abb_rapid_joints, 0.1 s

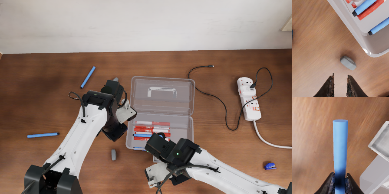R joints 53 90 64 -64 1 -59, 161 -38 103, 0 -2 -100, 92 38 0, 10. L joints -15 98 77 -72 1 29, 286 174 126, -4 -2 -100, -69 -73 4, 13. Camera 58 47 878, 45 1 -89, 0 -100 -2
T_ROB_R: MoveAbsJ [52.7,89.9,63.5,-64.2,1.0,-58.8], vmax, fine, tool0;
T_ROB_R: g_MoveTo 10.3;
T_ROB_L: MoveAbsJ [-14.8,98.1,77.2,-71.8,1.2,29.0], vmax, fine, tool0;
T_ROB_L: g_MoveTo 12.9;

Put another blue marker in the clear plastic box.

T_ROB_R: MoveAbsJ [49.1,103.6,84.7,-69.3,3.8,-45.0], vmax, fine, tool0;
T_ROB_R: g_MoveTo 0.0;
T_ROB_L: MoveAbsJ [0.0,96.8,74.9,-69.3,0.4,8.9], vmax, fine, tool0;
T_ROB_L: g_MoveTo 18.1;
